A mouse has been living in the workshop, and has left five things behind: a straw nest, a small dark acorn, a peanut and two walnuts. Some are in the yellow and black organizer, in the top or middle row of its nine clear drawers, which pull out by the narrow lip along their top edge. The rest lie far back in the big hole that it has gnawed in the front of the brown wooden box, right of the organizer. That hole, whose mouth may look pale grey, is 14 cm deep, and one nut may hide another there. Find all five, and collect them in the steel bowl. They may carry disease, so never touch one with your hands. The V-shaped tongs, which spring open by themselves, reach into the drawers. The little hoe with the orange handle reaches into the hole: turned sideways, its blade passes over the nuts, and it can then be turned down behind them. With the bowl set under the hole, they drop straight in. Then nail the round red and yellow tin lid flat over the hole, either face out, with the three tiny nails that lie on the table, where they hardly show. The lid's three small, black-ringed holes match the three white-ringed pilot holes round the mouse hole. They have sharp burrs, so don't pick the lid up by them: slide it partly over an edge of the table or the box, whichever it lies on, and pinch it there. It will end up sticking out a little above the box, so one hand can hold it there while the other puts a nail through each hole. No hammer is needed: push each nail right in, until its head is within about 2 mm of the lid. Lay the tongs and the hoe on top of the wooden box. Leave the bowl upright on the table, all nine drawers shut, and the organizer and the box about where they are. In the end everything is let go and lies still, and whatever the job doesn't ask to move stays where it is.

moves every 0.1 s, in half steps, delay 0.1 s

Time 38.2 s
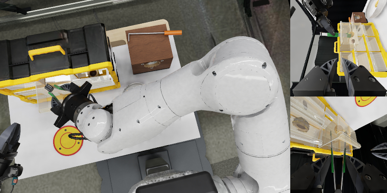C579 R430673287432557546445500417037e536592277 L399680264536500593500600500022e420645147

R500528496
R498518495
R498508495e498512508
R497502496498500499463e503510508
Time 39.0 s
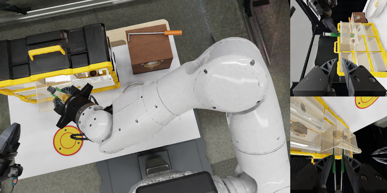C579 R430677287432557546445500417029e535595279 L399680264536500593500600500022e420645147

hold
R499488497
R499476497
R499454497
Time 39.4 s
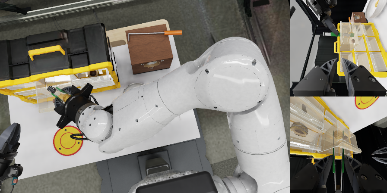C579 R430676287432558545444500417029e536594279 L399680264536500593500600500022e420645147

R499440497
R498432499
R498432499
R499436497
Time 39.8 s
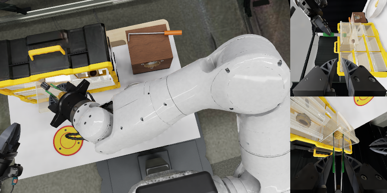C579 R431663287432558545445500417029e541589277 L399680264536500593500600500022e420645147

R498438499
R498454499
R498466499
R498484499
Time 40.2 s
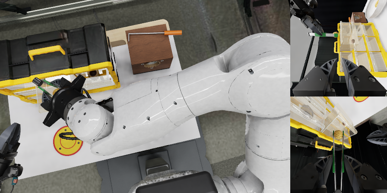C579 R430655286432558545445500417029e544585276 L399680264536500593500600500022e420645147

R498492499
hold
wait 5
R517498501501496498490
R531496504501492498490
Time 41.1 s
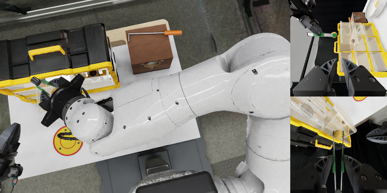C579 R431653286432558544446500416029e549584276 L399680264536500593500600500022e420645147

R564490510502484496490
R592488512501478494490
R616484517501474494490
R627482516501470494490
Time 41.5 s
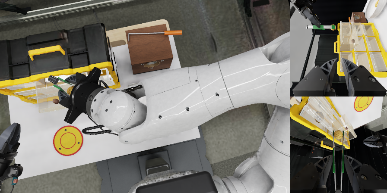C579 R445651287428560535458503409029e564583277 L399680264536500593500600500022e420645147

R632502520499470493490
R629520521500468491490
R615558519497476496490
R597580519496484505490
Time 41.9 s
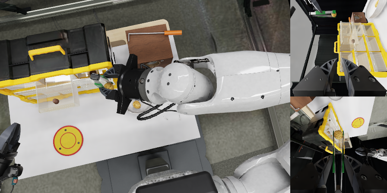C579 R473654291424563517484507402029e597592274 L399680264536500593500600500022e420645147

R576612507491486505490
R558622508491490505490
R551630504492490503490e531576515
R548630507492490503490e519572516
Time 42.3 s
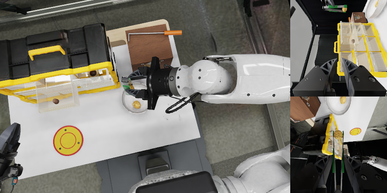C579 R486677293421561507494505400029e609606275 L399680264536500593500600500022e420645147

R545628508491492505490
R543626507494492504490
R537610506495492502490
R530594503496494500490
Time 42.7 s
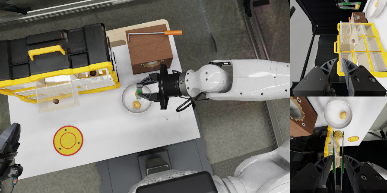C579 R494700295418557500501501400029e610618279 L399680264536500593500600500022e420645147

R518576500
R511568496
R505562498
R504564497
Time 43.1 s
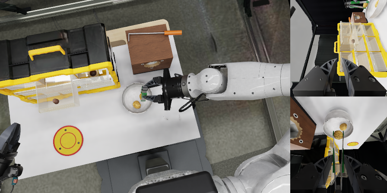C579 R496714296418557499502501400029e607624282 L399680264536500593500600500022e420645147

R502562496
R501562494
R500550496
R500538496
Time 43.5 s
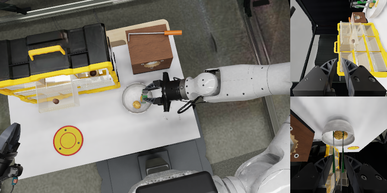C579 R496724295418557499502500400029e603629285 L399680264536500593500600500022e420645147

R499520497
R497508496
R499502497500498500514
R500502496500498500507
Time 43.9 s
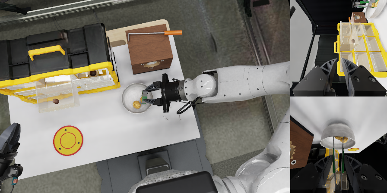C579 R496727296418557499502500400029e601631286 L399680264536500593500600500022e420645147

R500502496
R500504496
R500504496
R500504496
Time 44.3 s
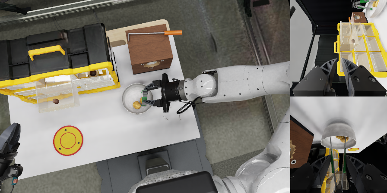C579 R496727296418557499502501400039e601630286 L399680264536500593500600500022e420645147

R500488496498498499507
R500474496
R496444498
R497428496
R489414495502502501504
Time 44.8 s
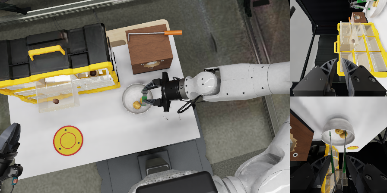C579 R496718295419558498503500400038e604626284 L399680264536500593500600500022e420645147

R484410492
R469392485502506501490
R461380479505510498489
R455368474507508499483
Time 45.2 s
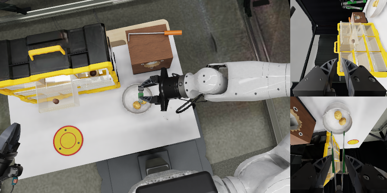C579 R491697293420560504497501400030e608616279 L399680264536500593500600500022e420645147

R455368474505508498487
R454368476505508498485
R451370472507508499488
R432382475510508498481
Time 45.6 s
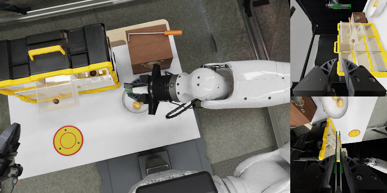C579 R482671289422561512488503401017e605605277 L399680264536500593500600500022e420645147

R415394473509508495483
R392422475504518500484
R376444481501530507484
R368478475497528505490
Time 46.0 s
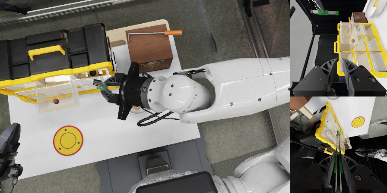C579 R465655287424561524474505404017e589593279 L399680264536500593500600500022e420645147

R364494478498526504490
R373502479498524504490
R381502479497522505490
R404504483498518504490
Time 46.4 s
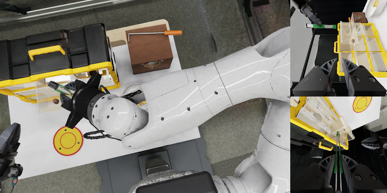C579 R439653284429559538454502411017e558588281 L399680264536500593500600500022e420645147

R422502487498514504490
R446502492498510504490
R463502494499506502490
R482502496
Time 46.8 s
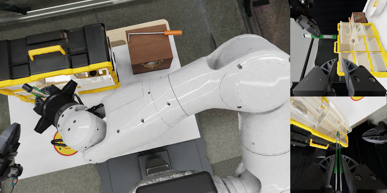C579 R425653282431557545446500416017e541590278 L399680264536500593500600500022e420645147

R493500497
hold
hold
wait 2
R490510506500496500515
